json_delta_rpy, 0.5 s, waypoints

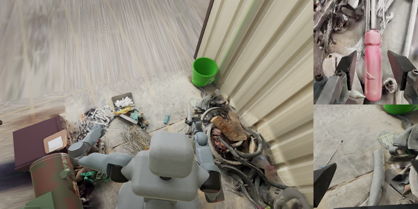R 546 -221 233, 82 10 -57, 14 -99 2, 101. L 333 652 32, 6 42 -90, 82 -53 -19, 43. Camera -122 49 1625, 48 3 -88, 11 -99 2

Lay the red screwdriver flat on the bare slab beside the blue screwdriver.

{"left": {"position": {"x": -2.2, "y": 1.3, "z": -12.7}, "rotation": {"roll": 0.1, "pitch": 0.0, "yaw": 0.0}, "grip": 0.41}}
